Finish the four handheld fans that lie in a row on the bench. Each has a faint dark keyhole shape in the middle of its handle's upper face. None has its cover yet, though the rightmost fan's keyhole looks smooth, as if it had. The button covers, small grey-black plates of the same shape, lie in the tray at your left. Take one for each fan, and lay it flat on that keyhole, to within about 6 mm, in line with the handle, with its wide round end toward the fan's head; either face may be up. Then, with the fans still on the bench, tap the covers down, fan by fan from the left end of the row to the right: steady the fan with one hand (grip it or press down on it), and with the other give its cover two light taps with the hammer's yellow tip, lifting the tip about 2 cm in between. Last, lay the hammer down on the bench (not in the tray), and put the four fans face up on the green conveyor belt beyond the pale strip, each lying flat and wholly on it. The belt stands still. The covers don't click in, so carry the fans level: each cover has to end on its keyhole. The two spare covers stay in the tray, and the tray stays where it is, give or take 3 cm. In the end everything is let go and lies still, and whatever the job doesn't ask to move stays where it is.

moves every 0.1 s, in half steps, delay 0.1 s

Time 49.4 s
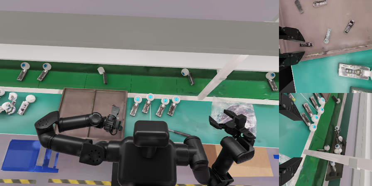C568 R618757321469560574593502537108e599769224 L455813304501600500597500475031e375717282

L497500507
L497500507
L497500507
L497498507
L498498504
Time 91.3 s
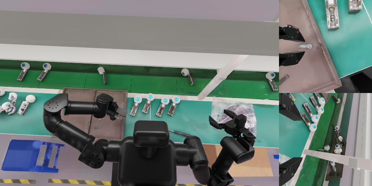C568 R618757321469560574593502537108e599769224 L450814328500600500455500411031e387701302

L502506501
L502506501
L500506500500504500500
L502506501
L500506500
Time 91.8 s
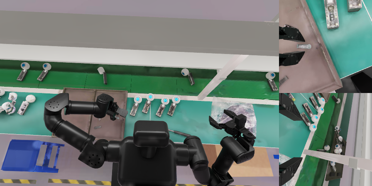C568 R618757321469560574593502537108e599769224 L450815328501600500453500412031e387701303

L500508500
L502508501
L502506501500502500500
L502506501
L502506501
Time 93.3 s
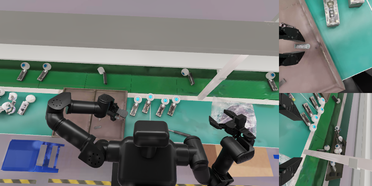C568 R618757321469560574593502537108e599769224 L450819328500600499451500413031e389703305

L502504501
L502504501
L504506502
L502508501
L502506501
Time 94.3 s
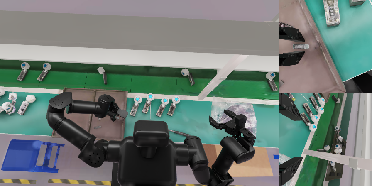C568 R618757321469560574593502537108e599769224 L450821328500600500451500413031e389704306

hold
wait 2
L502498501
L502498501500500500487
L500498500500500500487
L500500500500500500490
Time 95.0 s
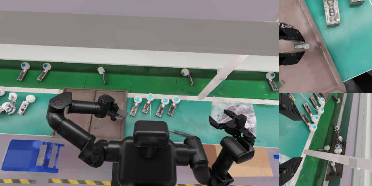C568 R618757321469560574593502537108e599769224 L450821328501600500451500413022e389703306

hold
hold
hold
hold
L500500500500500500487
L500500500500500500487
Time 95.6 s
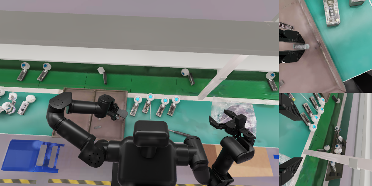C568 R618757321469560574593502537108e599769224 L450821328501600500451500413017e389703306

L500500500500500500490
L500500500500500500490
L500500500500500500490
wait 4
L500486500
L500472500
L508458506500484500490
L515450506500468500490
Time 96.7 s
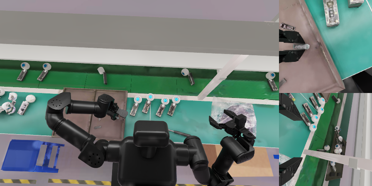C568 R618757321469560574593502537108e599769224 L450818328500600499453499411017e389702305

L524460514504470500490
L529476514504474500490
L530482510503478499490
L521488511503488499490e505516509
L521494513503488499490e509520515
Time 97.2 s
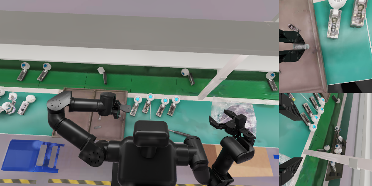C568 R618757321469560574593502537108e599769224 L455810329500600499477499403017e390704308

L527498509501482498490
L533498516501482498490
L529498514500484500490
L529498514502482501490
L531496515503482499490
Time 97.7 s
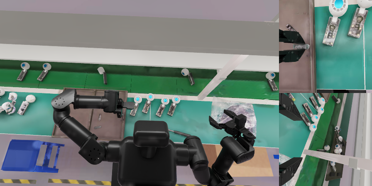C568 R618757321469560574593502537108e599769224 L461810331500600499494499400017e395709313

L533496516503482499490
L531498515503482499490
L531498513501482498490e529502523
L531498515501480498490e531490524
L528496522502480501490
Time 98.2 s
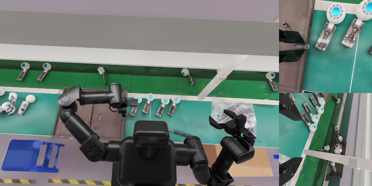C568 R618757321469560574593502537108e599769224 L468810333501600499510499400017e401714318

L525498517502482501490
L526500515502482501490
L527500513500480500490e527478518
L531498515503480499490e528470516
L520498519504482502490
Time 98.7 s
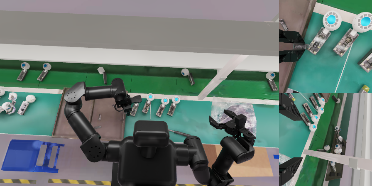C568 R618757321469560574593502537108e599769224 L476810335501600499527498404017e408712323

L522500515501482503490
L524500514502480501490
L525498517502480501490
L523498514502482501490
L526498515502482501490
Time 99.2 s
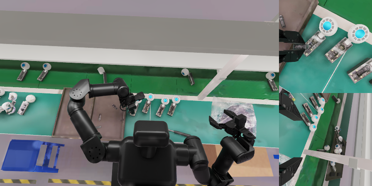C568 R618757321469560574593502537108e599769224 L482810338501600499544499410017e413709326

L525500513502482501490
L526500515502482501490
L523500514502482501490
L524498514502482501490
L525498513500482500490
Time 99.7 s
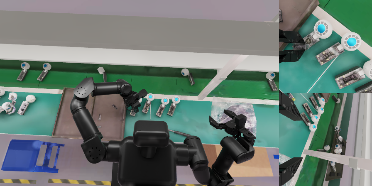C568 R618757321469560574593502537108e599769224 L489810340500600499560499420017e418709328

L527500513502480501490
L524500514502482501490
L524500510500482500490
L525500513502480501490
L526502511501482503490
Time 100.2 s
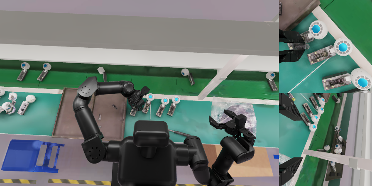C568 R618757321469560574593502537108e599769224 L496810343501600500572499431017e422709330

L525500508499484502490
L524500510500482500490
L524502510502480501490
L525502508502482501490
L524500505500486500490
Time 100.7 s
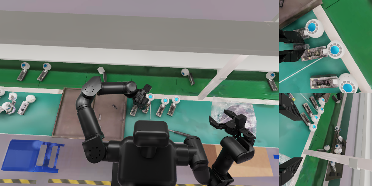C568 R618757321469560574593502537108e599769224 L503810345500600500584500446017e426710331

L517500505500490500490
L517498507500490500490e504516502
L517498507500488500490e504520502
L519500506501488498490
L517498505500490500490
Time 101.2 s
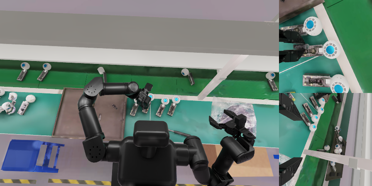C568 R618757321469560574593502537108e599769224 L506810347500600500589500454017e428712332

L516498502500492500490
L515498506502492501490
L512498503502494501490
L512498503501494498490e500518500
L508498501e496520498
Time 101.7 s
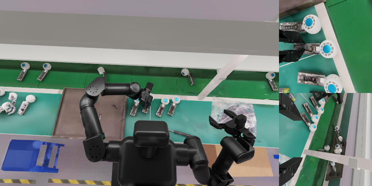C568 R618757321469560574593502537108e599769224 L510810348500600500592500461017e430714332

L506502500
L505502504
L505504504
L506504502
L506504502
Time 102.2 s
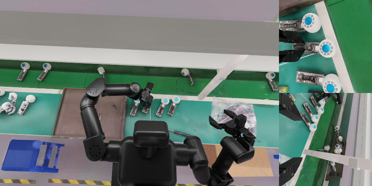C568 R618757321469560574593502537108e599769224 L511811348500600500593500462017e429717332

L506502502e503520499
L504504502e501522498
L503504499
L499504502
L500504504
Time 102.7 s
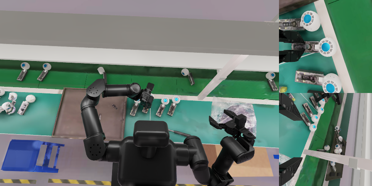C568 R618757321469560574593502537108e599769224 L511812348500600500592499462017e430719332

L500504504
L501504503
L501504498
L501506498
L501504498e501512498
